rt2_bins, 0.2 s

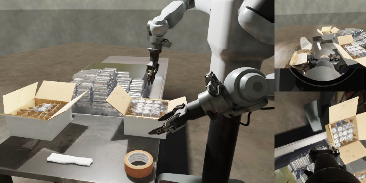R 351 -213 160, 11 7 -99, 33 94 11, 42. L 300 328 206, 79 -23 -56, -29 -96 -1, 89. Camera 283 920 553, 12 -92 -36, -99 -12 0

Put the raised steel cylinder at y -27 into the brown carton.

0 138 107 124 119 107 135 132 128 128 128 128 128 128 0
